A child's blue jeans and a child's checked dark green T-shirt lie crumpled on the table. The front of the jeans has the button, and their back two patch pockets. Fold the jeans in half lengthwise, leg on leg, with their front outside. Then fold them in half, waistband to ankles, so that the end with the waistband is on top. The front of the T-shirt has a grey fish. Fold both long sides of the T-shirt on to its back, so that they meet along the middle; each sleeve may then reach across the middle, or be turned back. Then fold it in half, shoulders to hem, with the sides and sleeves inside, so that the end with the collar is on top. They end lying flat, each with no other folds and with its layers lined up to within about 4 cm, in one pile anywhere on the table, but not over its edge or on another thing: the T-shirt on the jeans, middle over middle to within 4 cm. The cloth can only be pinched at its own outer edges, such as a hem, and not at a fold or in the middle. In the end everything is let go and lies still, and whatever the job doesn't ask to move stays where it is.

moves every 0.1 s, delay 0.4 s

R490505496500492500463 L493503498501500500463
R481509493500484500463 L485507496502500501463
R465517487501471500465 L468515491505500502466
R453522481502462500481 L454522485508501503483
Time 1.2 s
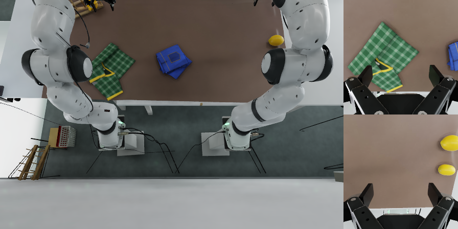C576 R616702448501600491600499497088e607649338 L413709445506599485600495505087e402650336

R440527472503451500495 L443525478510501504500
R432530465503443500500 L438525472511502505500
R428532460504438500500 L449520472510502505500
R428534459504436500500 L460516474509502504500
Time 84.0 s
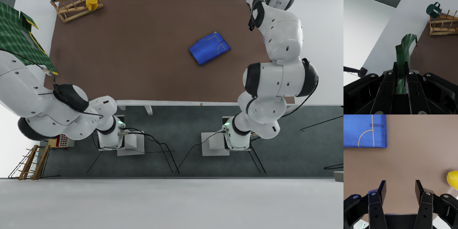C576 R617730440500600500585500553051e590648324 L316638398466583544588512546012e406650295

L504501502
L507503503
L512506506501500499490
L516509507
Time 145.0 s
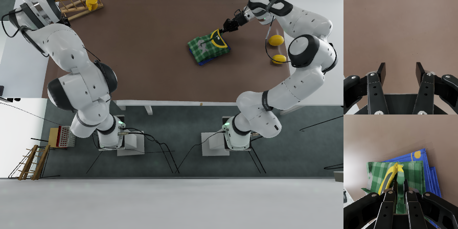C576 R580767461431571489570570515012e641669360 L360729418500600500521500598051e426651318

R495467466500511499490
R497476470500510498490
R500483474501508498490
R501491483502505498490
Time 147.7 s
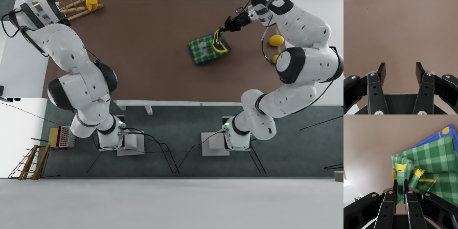C576 R575747448429571501570571504012e620650338 L360729418500600500521500598051e426651318

R516544500501507500490
R511544503501505502490
R503539506502501503490
R497535509501497503490
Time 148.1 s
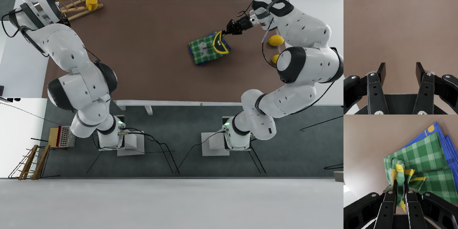C576 R580754447430571505571570498012e621650338 L360729418500600500521500598051e426651318

R494526508501496503490
R492518508501497503490
R493510508501498503490
R494507507
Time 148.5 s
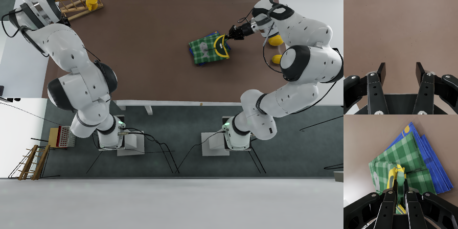C576 R586764447432573509573569494012e625652340 L360729418500600500521500598051e426651318

R495506507
R495506506
R495506505
R496504504
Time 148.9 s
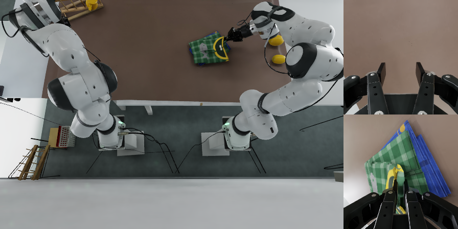C576 R586768447430571508571570495012e631655343 L360729418500600500521500598051e426651318

R498503503
R499501502
Re496499500
Re493497498
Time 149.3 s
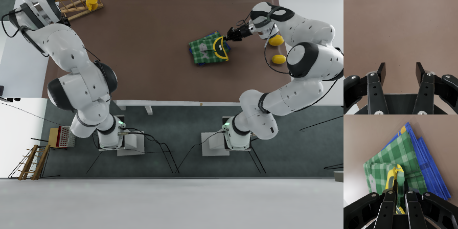C576 R585769448430571508572570497012e633656344 L360729418500600500521500598051e426651318

R500498499
R500497498
R500497497
R501498497
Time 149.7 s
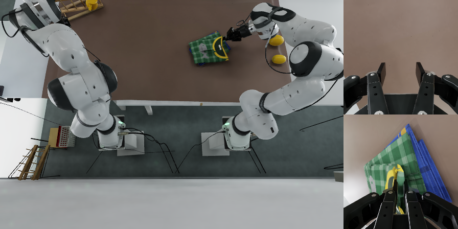C576 R584770449429570508570571497012e635657346 L360729418500600500521500598051e426651318

R502498497
R501498497
R501498497
R500499496
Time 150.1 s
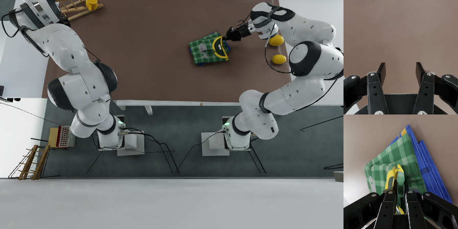C576 R584770450429570507570571497012e635657346 L360729418500600500521500598051e426651318

R500500496
R500501496
R500502497
R500502498
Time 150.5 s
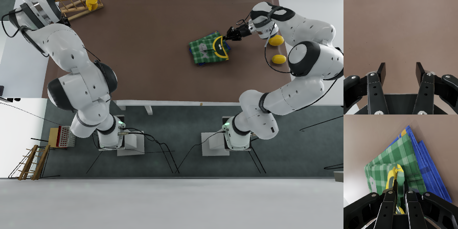C576 R584769450429570508570571497012e634657346 L360729418500600500521500598051e426651318

hold
hold
hold
hold
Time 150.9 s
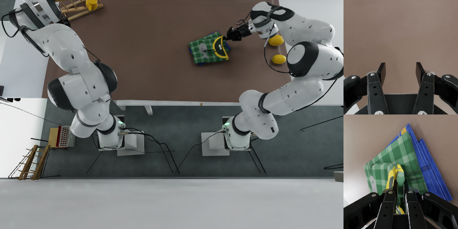C576 R584769449430571508571570496012e633656345 L360729418500600500521500598051e426651318

hold
R498500506501497500490
R496501511501494501490
R494501518501490501490
R492502525501486501490
R490502531500484502490
R489504535499484503490
R490506534498486504490
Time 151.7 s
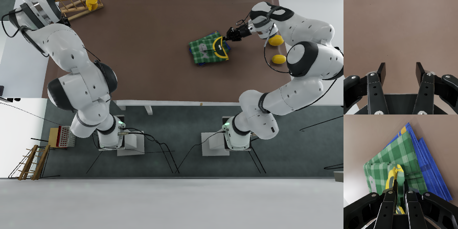C576 R584769449430572506572570498012e633657346 L360729418500600500521500598051e426651318

R492507532498488504490
R496508524498493503490
R500508518498497502490
R502508512
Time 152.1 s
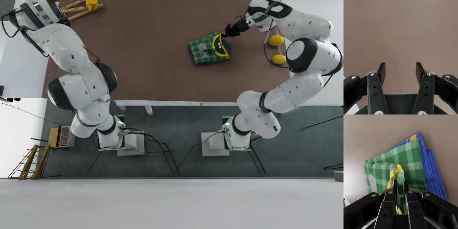C576 R581768454431573497572568511012e635661352 L360729418500600500521500598051e426651318

R503507508
R503507507
R502506507
R500505505
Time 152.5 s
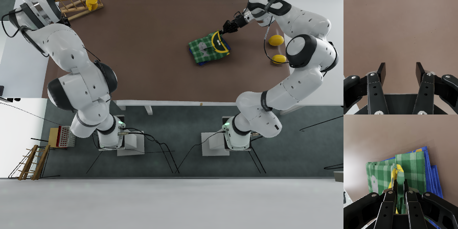C576 R579768459430571491569571517012e639667359 L360729418500600500521500598051e426651318

R499503504
R499501502
hold
R500498499
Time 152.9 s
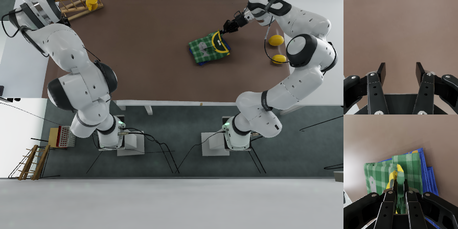C576 R580769461430571490570570516012e640669361 L360729418500600500521500598051e426651318

R500498498
R500498498
R500498498
R501498498
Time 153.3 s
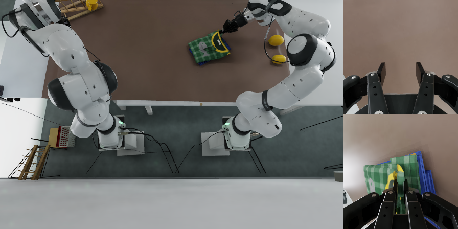C576 R580770462429570490569571515012e641671362 L360729418500600500521500598051e426651318

R501499498
R502499498
R502499498
R502499498
R502499498
R501500498
R501501497
R501501497
R501502497
R501502498
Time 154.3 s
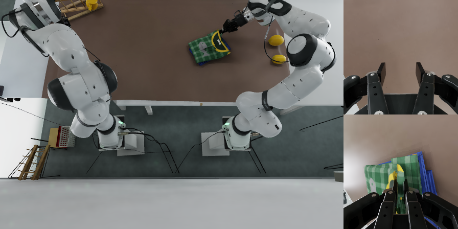C576 R580770462430570490569571515012e641670362 L360729418500600500521500598051e426651318

R501501498
hold
hold
hold
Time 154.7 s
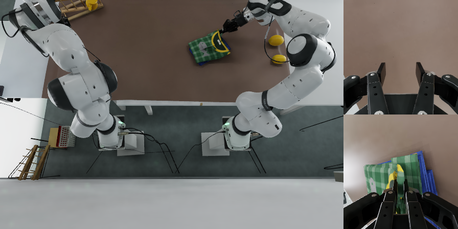C576 R580770462430571490569571515012e641670362 L360729418500600500521500598051e426651318

hold
hold
hold
hold
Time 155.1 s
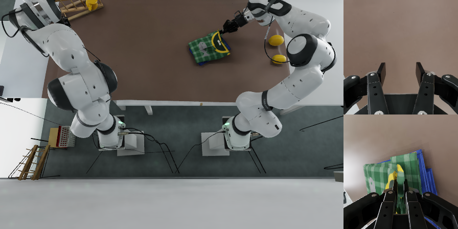C576 R580770461430571490569571515012e641670362 L360729418500600500521500598051e426651318

R498495499
R496489496
R493478492501499501490
R490469487502499501490
R487460484
R485456482503499501490
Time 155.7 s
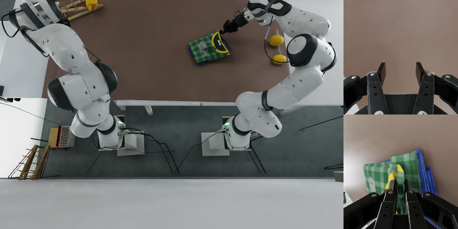C576 R580770461430571490569570515012e641669361 L360729418500600500521500598051e426651318

R482455483503499501490
R480455484504498501490
R477457486504498502490
R476458488505497502490
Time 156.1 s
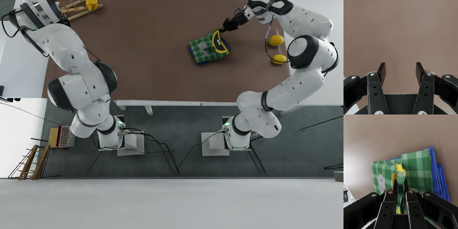C576 R578762459430571490569570517012e638665357 L360729418500600500521500598051e426651318

R474460489505497502490
R472461489505496502490
R470462489505496502490
R468463489505496502490e465485481
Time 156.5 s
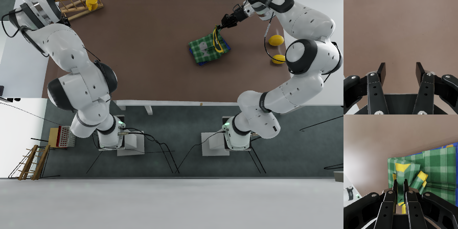C576 R571749455430571491569570519012e632658350 L360729418500600500521500598051e426651318

R468466489504496502490
R469468490504496502490
R474473492504496502490
R479476495504497502490
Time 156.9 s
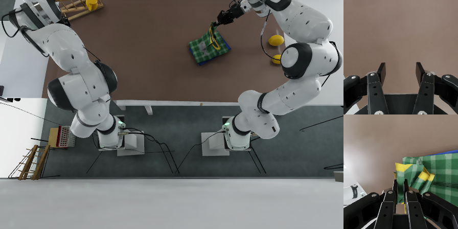C576 R562739451430571491568570523012e625654345 L360729418500600500521500598051e426651318

R488481498504498503490
R494485501503498503490
R498488502503498503490
R499489502503498504490e496499498
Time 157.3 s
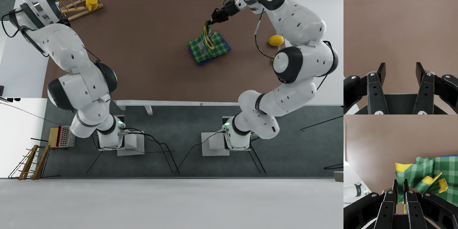C576 R553732448431571490567569526012e617651341 L360729418500600500521500598051e426651318

R499489503503498504490
R499489503503499504490
R499491503502499502490
R500492502
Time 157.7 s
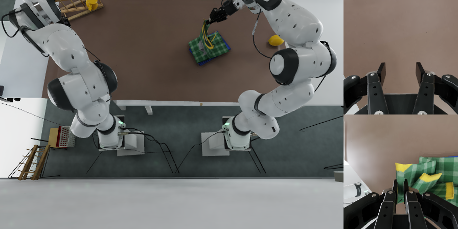C576 R551731447431572490568568527012e614650340 L360729418500600500521500598051e426651318

R499494502
R499495501
R499498501
hold
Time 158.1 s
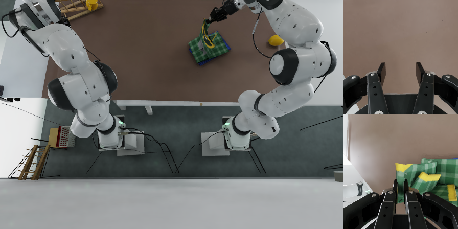C576 R551729448429570491565570529012e614650340 L360729418500600500521500598051e426651318

hold
hold
hold
hold
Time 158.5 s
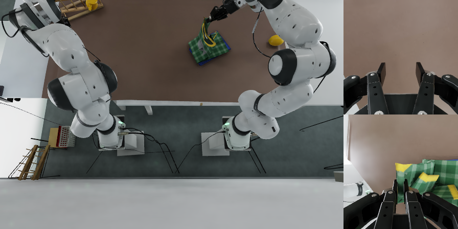C576 R551728448429570491565570530012e613650339 L360729418500600500521500598051e426651318

hold
hold
hold
hold
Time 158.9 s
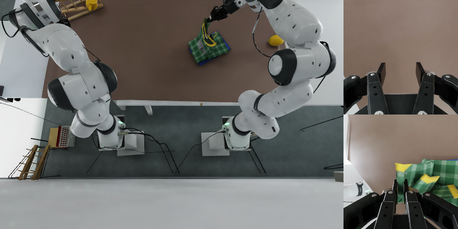C576 R551728448429570491565569530012e613650339 L360729418500600500521500598051e426651318

hold
hold
hold
hold
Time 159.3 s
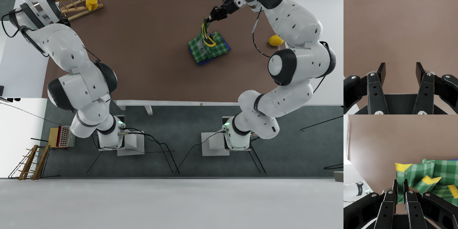C576 R551728448429570491565569530012e613649339 L360729418500600500521500598051e426651318

hold
R502500497503501502490
R505499493507502503490
R510500487513503503490
R518505481517505500490
R526515480518507495490
R530523481518508492490
R529527486514508492490
R527529490509506494490
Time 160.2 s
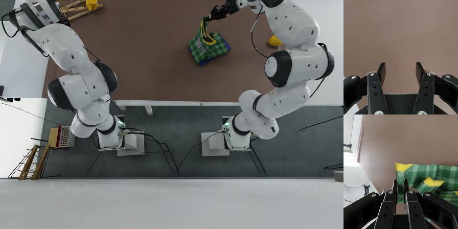C576 R549724447422562495557575534012e607649336 L360729418500600500521500598051e426651318

R524528494505505497490
R521526498503504498490
R516519500502504499490
R511514501501503499490
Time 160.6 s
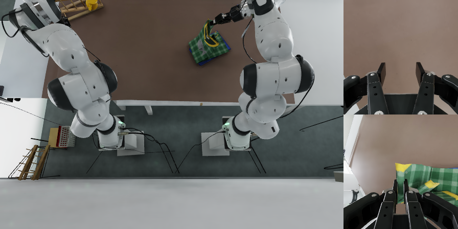C576 R556728443423563510561567542012e587648325 L360729418500600500521500598051e426651318

R507510502
R505508502
R505508502
R505508502
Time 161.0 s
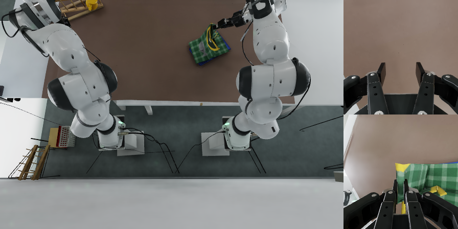C576 R561733442425564513563565542012e584649323 L360729418500600500521500598051e426651318

R504507501
R502506500
R501504500
hold
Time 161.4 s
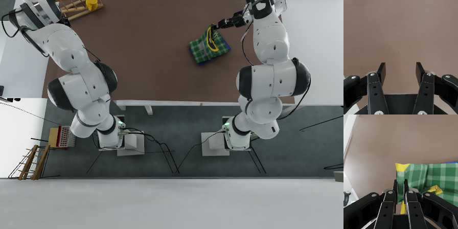C576 R561733442425565514564565542012e584649324 L360729418500600500521500598051e426651318

hold
hold
hold
hold
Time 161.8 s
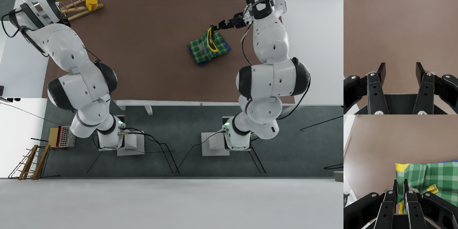C576 R562735442425565515564565541012e584649324 L360729418500600500521500598051e426651318

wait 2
R504504502
R508509504498501499490
R515519507495503499490
R521527508493503499490
R525536511489503500490
R526540514486503501490
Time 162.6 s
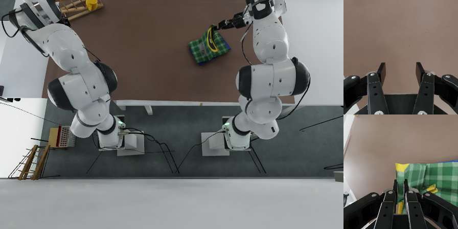C576 R563735442425565515565564541012e584649324 L360729418500600500521500598051e426651318

R522539519484502504490
R517534525483501507490
R511531533484500510490
R506533538484499511490e616545566
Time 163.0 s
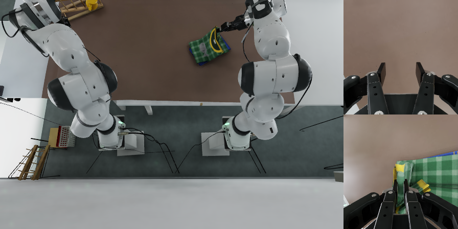C576 R570745444431571516571561535012e590649328 L360729418500600500521500598051e426651318

R501538539484498509490e588554570
R498542539484496505490
R495536534486496502490
R494529528488495501490
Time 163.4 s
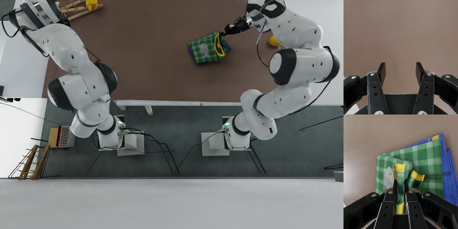C576 R579756448434575506574563524012e617650339 L360729418500600500521500598051e426651318

R496520518490496501490
R498514510493497500490
R500512504494498499490
R500512501495499499490
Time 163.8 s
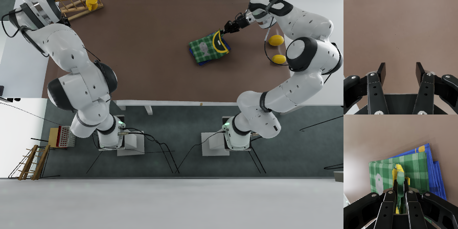C576 R580765458430571497570569519012e636662354 L360729418500600500521500598051e426651318

R500513499495499498490
R500513499495499498490
R499512500496499499490
R498509501497499500490
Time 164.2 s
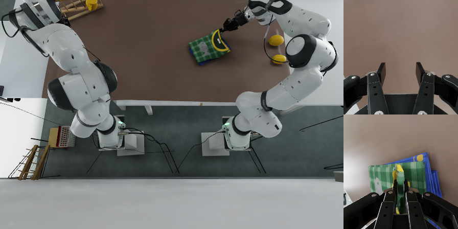C576 R579766462429570493568571518012e638667359 L360729418500600500521500598051e426651318

R498505502
R500502501
hold
R501498499
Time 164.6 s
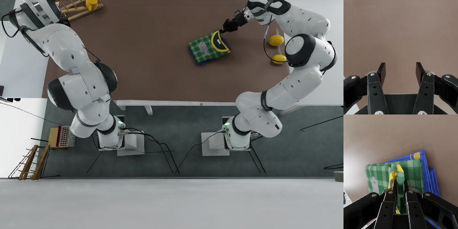C576 R579768461431571491570570516012e638668361 L360729418500600500521500598051e426651318

R501497499
R501498498
R500498498
R500498498
